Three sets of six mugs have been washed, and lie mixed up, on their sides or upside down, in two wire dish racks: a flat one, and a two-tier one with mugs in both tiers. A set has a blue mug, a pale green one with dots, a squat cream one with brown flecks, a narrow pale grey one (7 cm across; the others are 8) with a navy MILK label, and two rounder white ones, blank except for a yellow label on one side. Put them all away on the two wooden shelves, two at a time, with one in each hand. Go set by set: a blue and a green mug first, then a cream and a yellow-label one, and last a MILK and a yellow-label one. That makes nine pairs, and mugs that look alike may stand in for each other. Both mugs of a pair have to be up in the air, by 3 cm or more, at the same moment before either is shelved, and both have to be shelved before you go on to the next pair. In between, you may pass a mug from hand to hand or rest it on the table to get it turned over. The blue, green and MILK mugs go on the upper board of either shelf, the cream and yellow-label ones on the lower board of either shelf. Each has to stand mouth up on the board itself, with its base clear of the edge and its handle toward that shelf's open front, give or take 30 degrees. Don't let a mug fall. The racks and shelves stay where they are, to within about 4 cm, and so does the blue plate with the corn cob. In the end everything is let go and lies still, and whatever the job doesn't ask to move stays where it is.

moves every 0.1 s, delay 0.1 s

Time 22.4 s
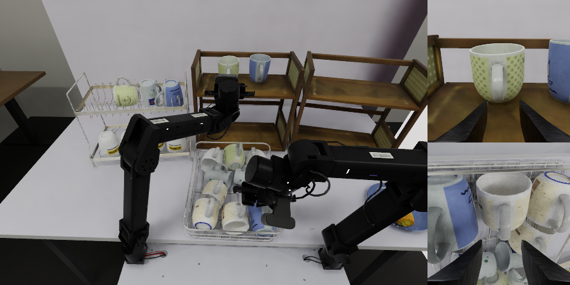C540 R522638347470591527405469498038 L513594450508492599600502492033

L526498472498511533500
L531502477497513540500
L530510482498515543500
L527514484498515543500
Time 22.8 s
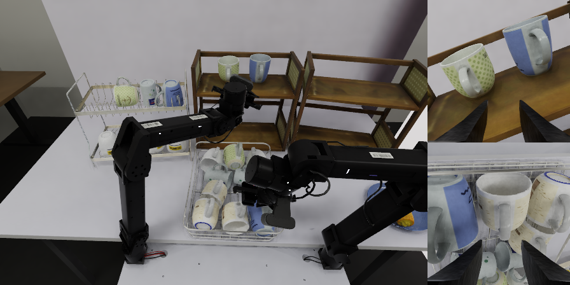C540 R522638347470591527405469498038 L522595440523501597589541478033

L523518486499516542500
L521521487499517542500
L518525488499518542500
L517526487500519541500
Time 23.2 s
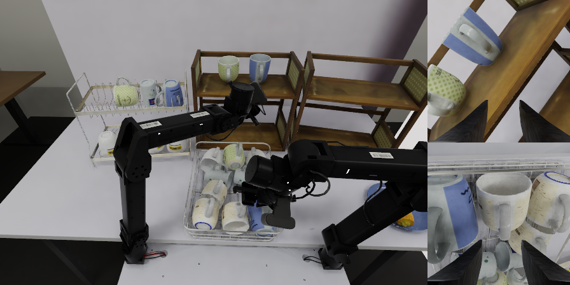C540 R522638347470591527405469498038 L530603434537520591549579462033

L514527486500520540500
L512528485500522540500
L508529484499524539500
L506530483499525538500
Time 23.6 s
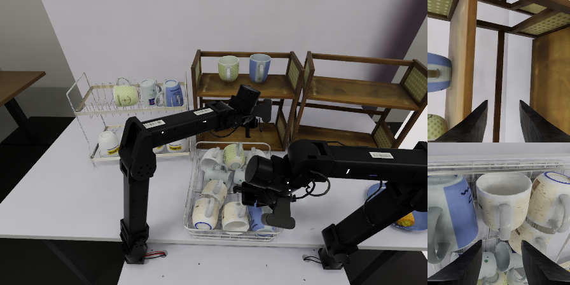C540 R522638347470591527405469498038 L534615429543542580494590456033

L504531482499527537500
L502531481499528536500
L500530479498530534500
L498529477497532533500
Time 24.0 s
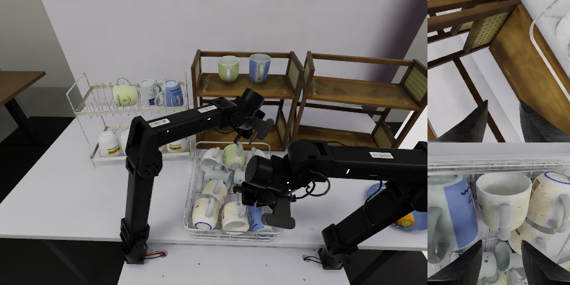C540 R522638347470591527405469498038 L535627423542564564441573466033

L496527475495534531500
L494526473494535529500
L493521476494531523500
L493516478495526518500
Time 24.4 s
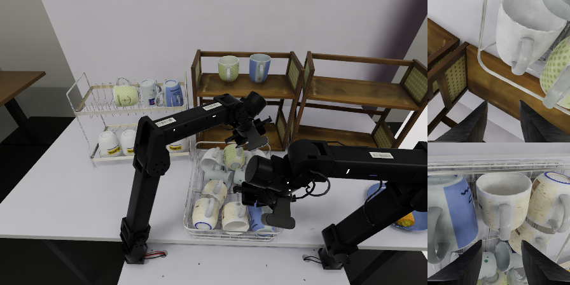C540 R522638347470591527405469498038 L532637415536582544410542494033

L496508487497516510500
L499502493499508504500
L501499497499503500500
L501499498
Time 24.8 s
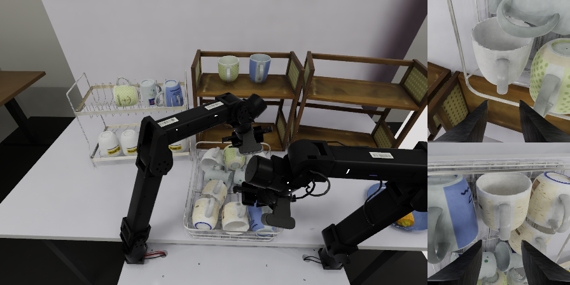C540 R522638347470591527405469498038 L531640411532588536405531509033

L501499498
L501499498
hold
hold
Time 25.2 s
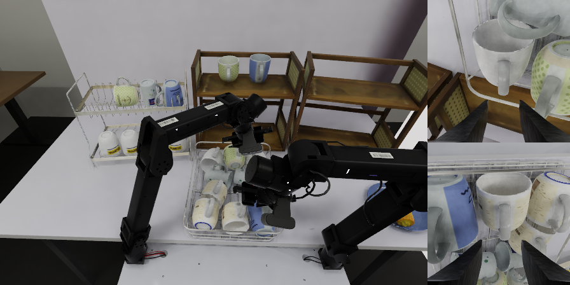C540 R522638347470591527405469498038 L531640411533588535406531509033

hold
hold
R494510502502500500500 L502509503499500501500
R489519504503500499500 L505518507
R489522507 L507522509
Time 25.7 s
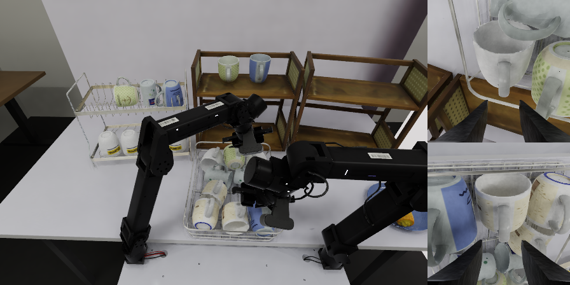C540 R521641347470591528405469498038 L531642411532588534405531509033

R491519507 L508521508
R494514506 L507516507
R495511504 L505513505
R497506502 L502508503
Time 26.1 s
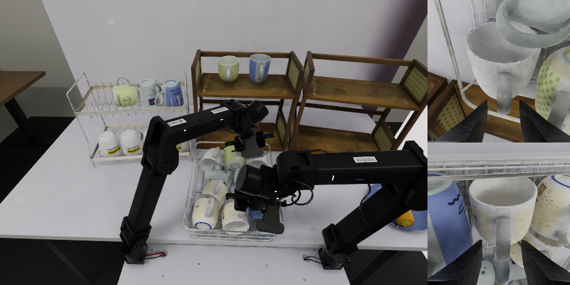C540 R518647349471591530405470497038 L534648414532588534405531509033

R498503501 L501505502
R499501500500500501462 L501503501500501500466
R500501500500500500462 L500503501499501500466
R500501500500500500477 L500503500499500500481
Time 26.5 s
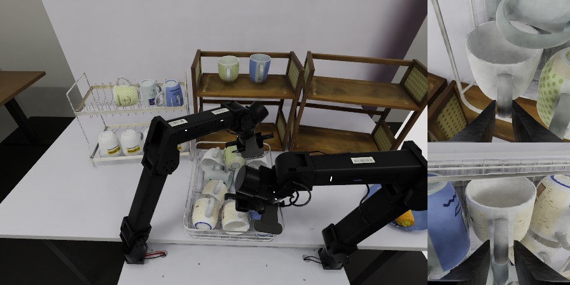C540 R517648350470591530405469497018 L534649414533588534405531510016

R501501500500500500488 L500503500500500501487
R500501500500500500488 L500503500500500501487
R500501500500500500488 L500503500500500501487
L500502500
L500502500
L500502500
L500502500
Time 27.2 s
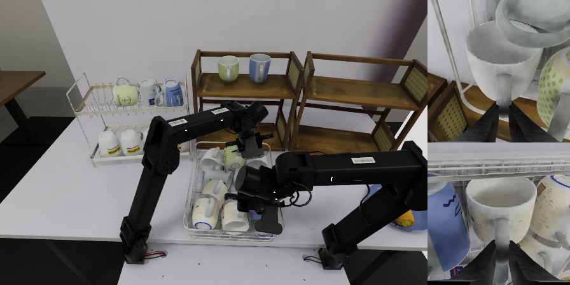C540 R517648350470590530405469497013 L534649414533588534405531510013

L500502500
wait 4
R501490500 L500491500
R501479500 L500481500
R499469500 L499470499
R495462501 L499458499
R502456506500506507490 L501456500502500496490
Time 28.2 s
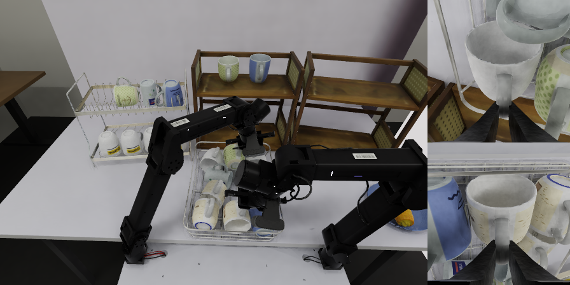C540 R517642349472592527404472497013 L534646414529590531404528509013

R512452510498512510490 L500463499502501497490
R529448517495523517490 L499463501502492492490
R541447520492531522490 L500457505504483487490
R550455519490536523490 L501456515505472480490
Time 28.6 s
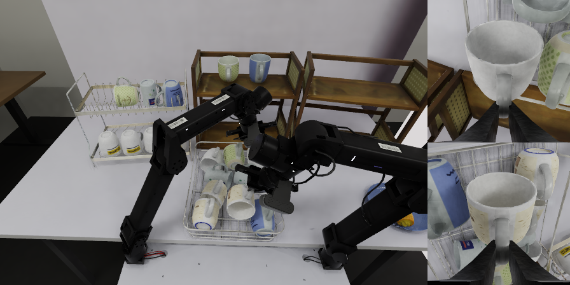C540 R525626353465589529411459517013 L534636414530589533405531504013

R553464516490538523490 L500458522505464476490
R554481515491541519490 L500468526503460473490
R553492515492542517490 L498476527502458471490
R547507519493544512490 L498480526502458469490
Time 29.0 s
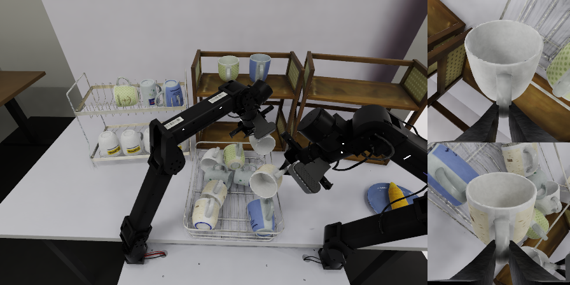C540 R546616359461584538443446561013 L535630420532582547420550466013

R543515522494545510490 L498481526502458467490
R533516532498545511490 L498482525502459465490
R524512539502544513490 L496484524503460464490
R517507549507543515490 L495484523504461463490
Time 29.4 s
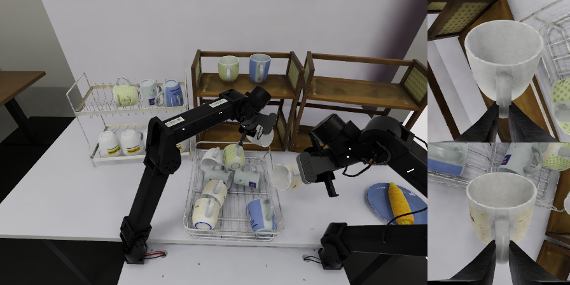C540 R562625366478586546491451587013 L534634427528575560464566434013

R517505555509543517490 L495483523504461462490
R523505559512544517490 L493482523505462460490
R528505560514544516490 L491483523506462459490
R536506560517543516490 L487483525506463459490
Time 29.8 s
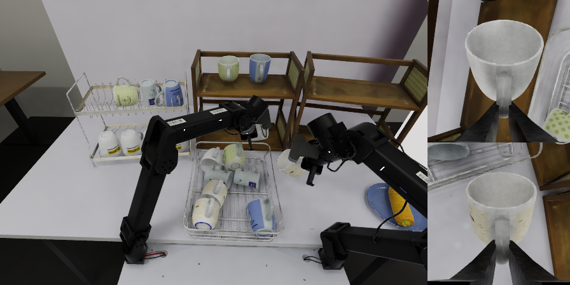C540 R570633384494582558546451574013 L531639433524567570522566429013

R543506560519543516490 L485483526507463458490
R551505557521542516490 L481482527509464457490
R555503556524541516490 L479481527510464457490
R552497560529535519490 L478482526510466459490
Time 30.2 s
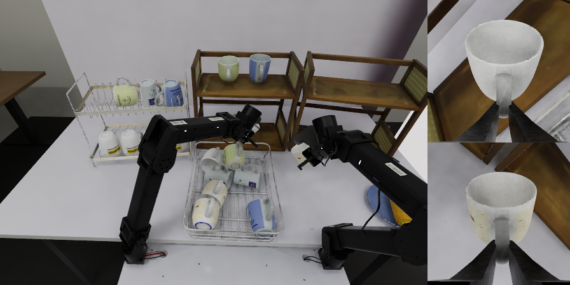C540 R587643403515574566584456531013 L525645440517559579574546450013

R548490567534530521490 L476484525511468460490
R539486566537521521490 L477486521511473465490
R534485562537514520490 L478488518510476470490
R527482549533508516490 L487481513509484480490
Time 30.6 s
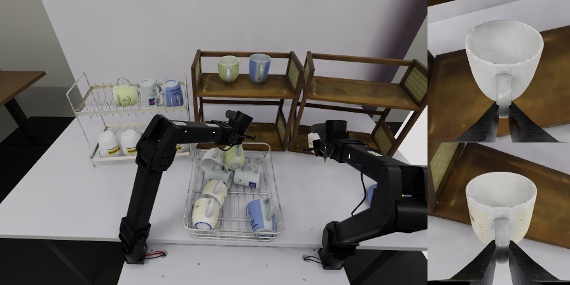C540 R605651423524558578596476487013 L517650446509552585597514482013

R523478539530505513490 L495474510509491488490
R517475528525503508490 L499473507508496493490
R513475521521502505490 L499474506508496495490
R508475514515501501490 L499475506507497495490
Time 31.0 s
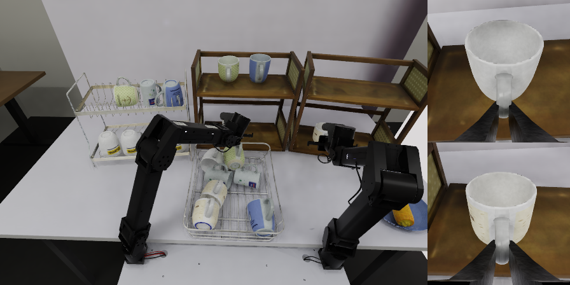C540 R613653433522542588597497477013 L515651448506550586599505490013

R504476509511500499490 L498474506507496495490
R502478507509500498490 L498478505506497496490
R502479506508501498490 L498483504505498497490
R503479506508501498490 L499492502502499498490
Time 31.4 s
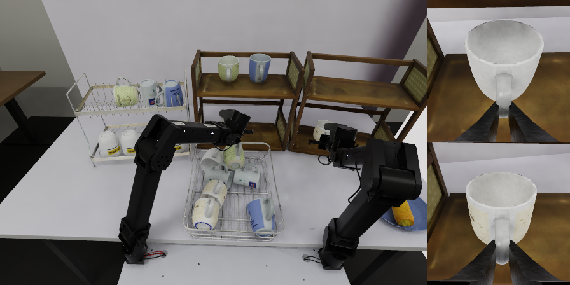C540 R614652435521538590597500477013 L515646449506545589600502493013

R503479506507501498490 L500498501
R502482505506501499490
R502488504504501499490
R501493502
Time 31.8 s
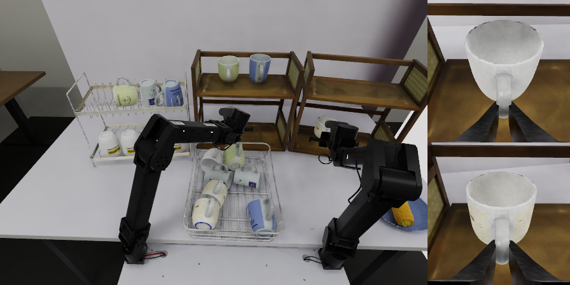C540 R614648436522533592597500477013 L515645449506544590600501493013

R501497501
hold
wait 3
R501505509 L499506512501499500490
R502511518 L498513525
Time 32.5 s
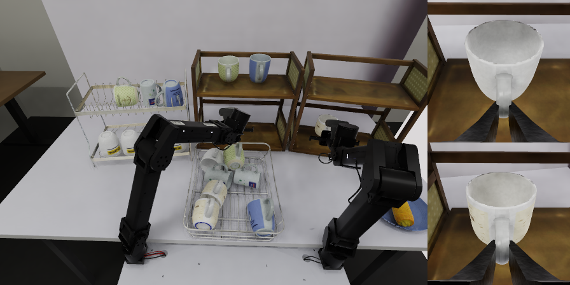C540 R614647437522532592597500476013 L515645450506544590600500494013

R504516526 L498517531501499501490
R505517530 L500518531
R505513525 L505513523
R504511519 L506511517
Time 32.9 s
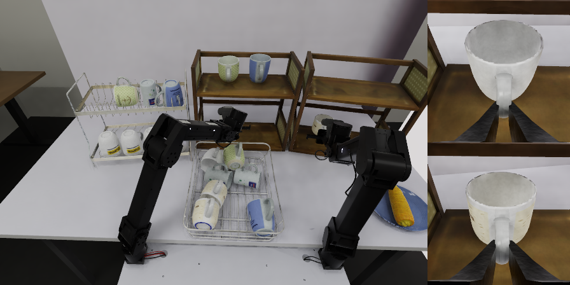C540 R616653447522533592597500477013 L513651461502544590600501497013

R503509512 L505510510
R502509506 L505510506
R501509503 L504509503
R501508501 L504508502
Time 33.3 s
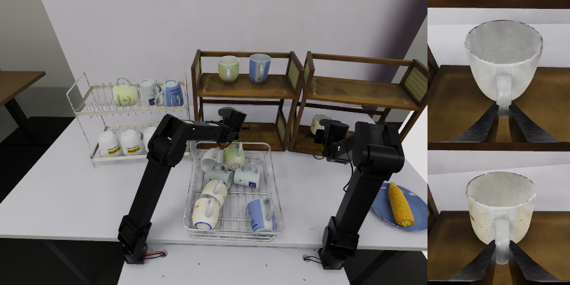C540 R617657451522532592597500477013 L514655464503544590600501496013

R501505500 L503505501
R501504499 L503504500
R500504499499500501522 L502504500500501500522
R500505499499500501522 L502504500499501500522
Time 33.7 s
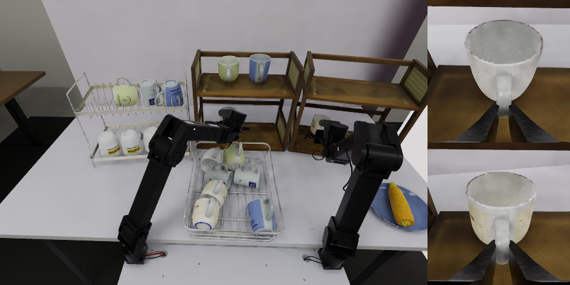C540 R617657452522531592597500477013 L514655465503543590600501496013

R500508498498500501516 L502507498498501501516
R499517495494500502500 L501513496496502502500
R499516495494500502500 L501512496497502502500
R500511496496500501500 L502510497497502501500
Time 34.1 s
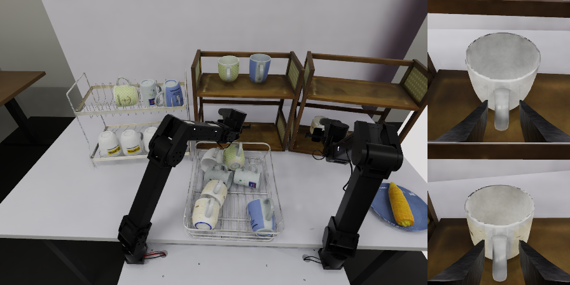C540 R617655452523528593597500476033 L515653466503541591600499497033

R500507498 L502506498
R500503499 L501504499
L501502500
hold
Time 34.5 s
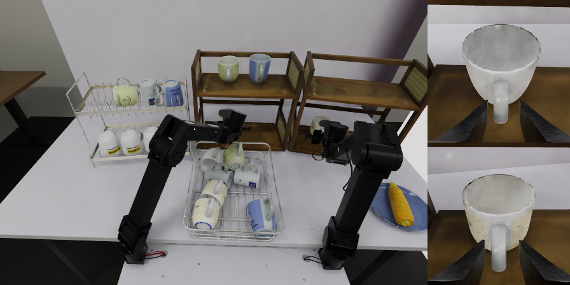C540 R617658451523531592597500476033 L515655465504543590600500495033

hold
hold
hold
R497497490 L500494488
R495493481 L499489477
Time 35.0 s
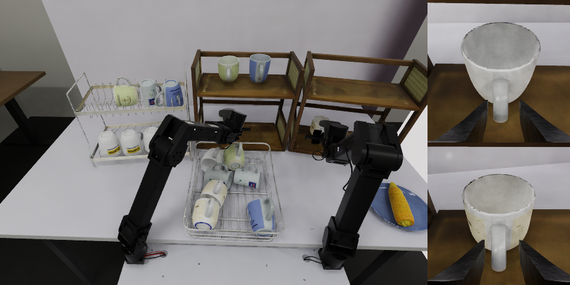C540 R617658451523532592597500476033 L515656464504544590600501495033

R495489472500500500505 L498482467501499500536
R495488467500500500505 L498479463501499499536
R485493472497497498500 L493468467499500499521
R474498479494494496500 L489457472496502498500
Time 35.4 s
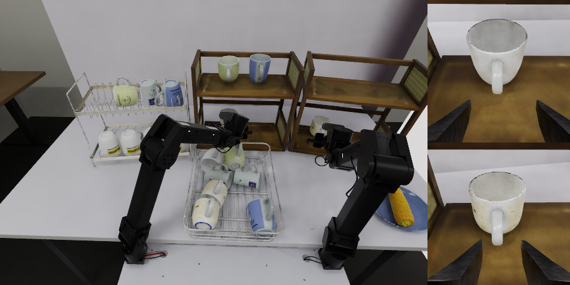C540 R615654440523532592597500476038 L515650452506544590600501493067

R455503484488487490500 L478447474493504498500
R444506485484483486500 L472446471490507498500
R436503486483478481500 L464449467488508499500
R434497486484475477500 L460455462487509500500
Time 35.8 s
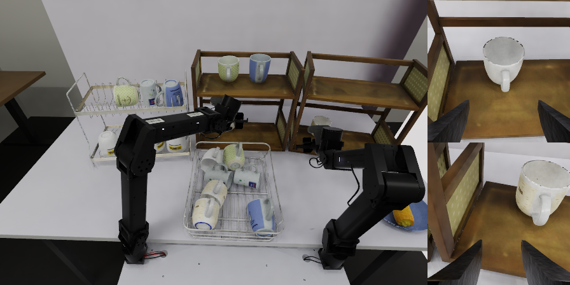C540 R596654433510543590599486496038 L507629441513551585599497487068

R435485489488473473500 L456462458486509502500
R437478490491472472500 L454465456486508502500
R440474493495472470500 L448470463488505503500
R442474494497471468500 L442473471490503504500
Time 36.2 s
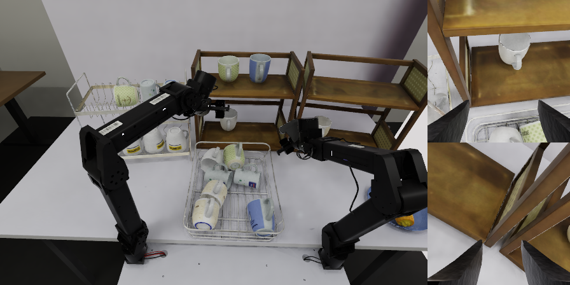C540 R570647430494555584584457534038 L490612427521564574597494478068

R445474494499471467500 L436475487494500506500
R447474493500471467500 L433475499497499507500
R448477491501471467500 L435477513500500507500
R449480489501471466500 L437479520501501507500
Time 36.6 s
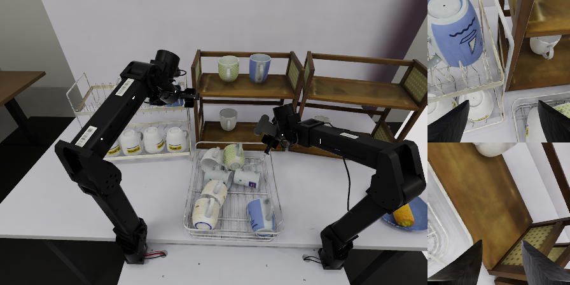C540 R547636428485560579542431559038 L465601426515569570598498481068

R451485486502471466500 L444486533502504505500
R452489484502471466500 L449490541503505502500
R453497482501472466500 L456496540504506500500
R455503481500472466500 L461498534505507499500
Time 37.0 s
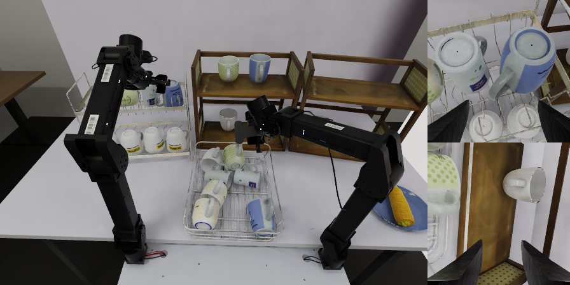C540 R529631424482564575493423564038 L444596438512568572598503481068

R459511479499472466500 L472497525505507499500
R462515477499472465500 L480499519504505499500
R466518476499473466500 L492498509503504499500
R469519475499473467500 L499497503502502499500
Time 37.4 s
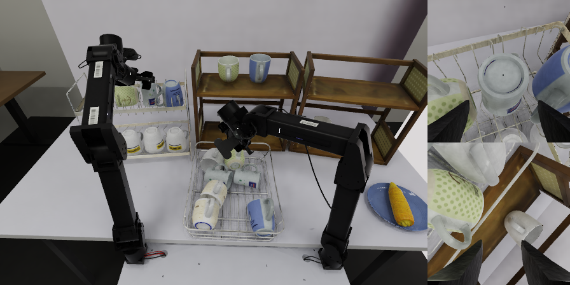C540 R510635416486573567435442549038 L430598450517566573597502475068

R477516480499478473500 L502495500
R483513484500483479500 L501496500
R492506492500491488500 L501497500
R498502497500497495500 L501497500
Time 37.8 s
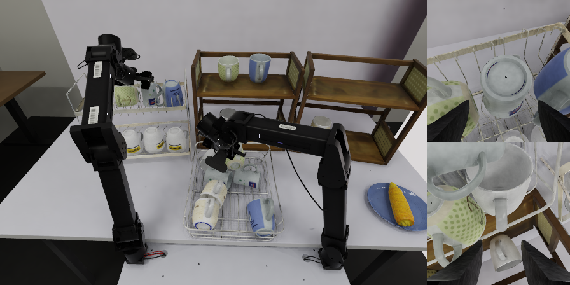C540 R501641409492577563410467529038 L430598450518565574597502474068

L501497500
L500498499
hold
hold
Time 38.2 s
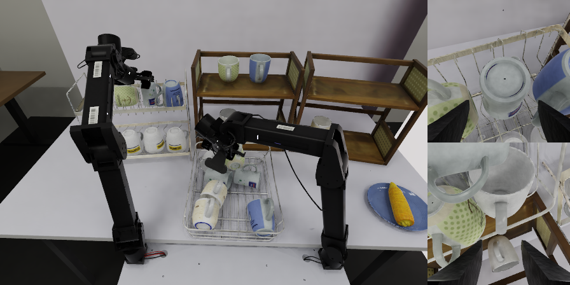C540 R500641408493577563409468528038 L431597451519565574596502474068

hold
hold
hold
R499508508 L503503501501496501500
R498516516499502501500 L506505502501493501500
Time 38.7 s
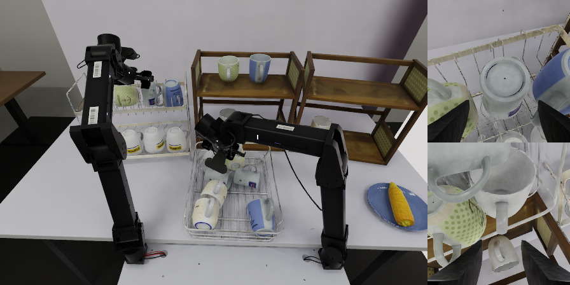C540 R500641408493577563409469528038 L430597450519564574597502474068

R497519517 L504507509502492501500
R497518512 L501510515502494500500
R496512507 L499511517501495500500
R497510506 L499511517
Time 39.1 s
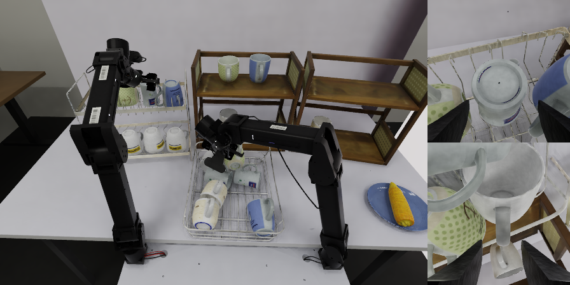C540 R500647414495577563410469531038 L433600453514563576598503480068

R498507503 L500513516
R499504501 L500513515
R498503499499499500462 L501511514
R499502499499499500462 L500509512
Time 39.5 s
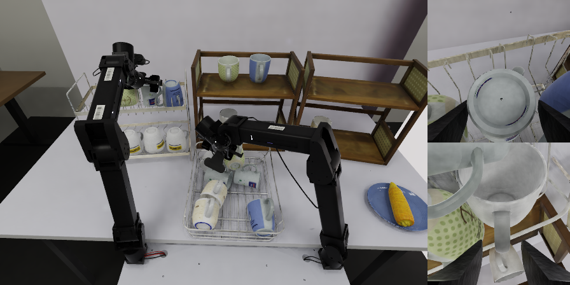C540 R500648416495577564410469530031 L434605459513563577598503481068

R499502499499499500478 L499506507
R499502499499499500488 L499503504
R499501499499499501488 L499502502500499500460
R499501499499499501488 L499502502500499500460
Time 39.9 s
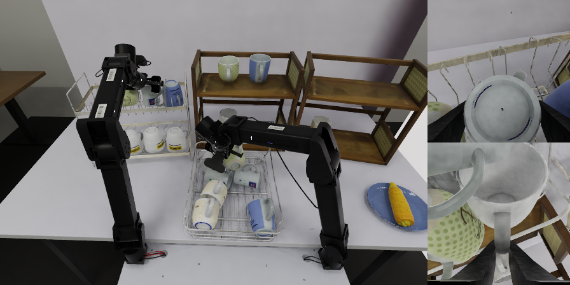C540 R500649416495577563410469530013 L434606461513563577598503481064

R499501499 L499503501499499500460
R499501498 L500503501499499500460
R499501499 L499502501499499500460
R499501499 L500502501
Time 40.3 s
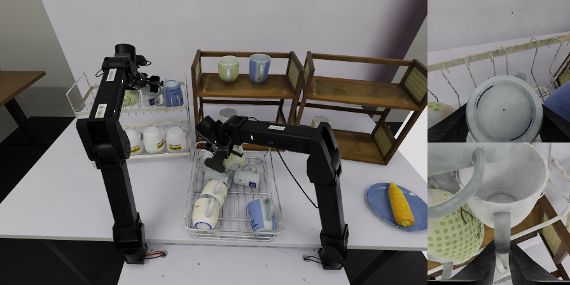C540 R500649416494577563410469530013 L434606461512563577598503482060

R499501499 L500502501
R499501499 L500502500
R499501499 L500502500
R499501499 L500502500
R499501499
R499501499
R499501499
R499501499
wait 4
R499492504 L501495499
R499483509 L503488499
